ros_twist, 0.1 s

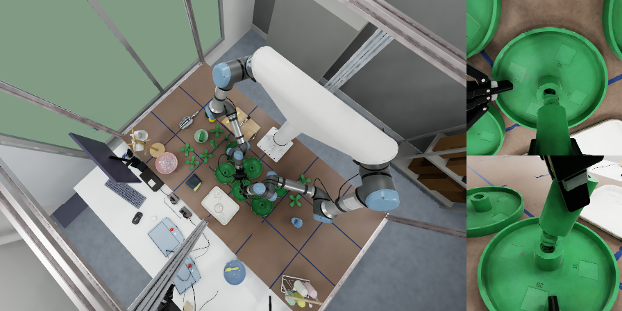R 498 -3 23, 48 56 -67, 76 -65 1, 0. L 562 51 123, 35 -21 -91, 51 86 0, 41. Camera 554 -51 1503, -13 -12 -98, -67 74 0

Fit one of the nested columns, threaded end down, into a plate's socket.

right_twist: {linear: {x: 0.001, y: -0.001, z: -0.004}, angular: {x: 0.00, y: 0.00, z: 0.00}}
right_gripper: {position: 0.000}
left_twist: {linear: {x: -0.001, y: 0.001, z: -0.021}, angular: {x: 0.00, y: 0.00, z: 0.00}}
left_gripper: {position: 0.001}
